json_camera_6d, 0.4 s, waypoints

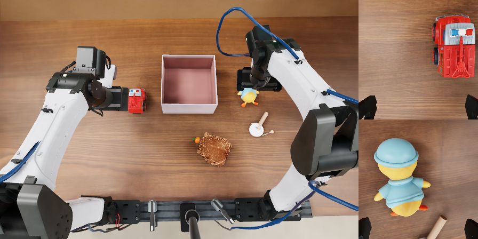R 261 -111 751, 22 18 96, 97 5 -23, 86. L -210 -55 689, -1 4 100, 100 2 1, 79. Camera 780, 0 -30 -95
{"right": {"position": [0.261, -0.111, 0.751], "rotation": [0.092, -0.983, 0.160, 0.972, 0.053, -0.229], "gripper": 0.086}, "left": {"position": [-0.210, -0.055, 0.689], "rotation": [0.017, -0.999, 0.042, 1.000, 0.017, 0.007], "gripper": 0.079}}

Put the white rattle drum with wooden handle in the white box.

{"right": {"position": [0.290, -0.009, 0.725], "rotation": [0.514, -0.858, 0.015, 0.844, 0.502, -0.189], "gripper": 0.044}, "left": {"position": [-0.210, -0.056, 0.689], "rotation": [0.016, -0.999, 0.041, 1.000, 0.016, 0.008], "gripper": 0.080}}
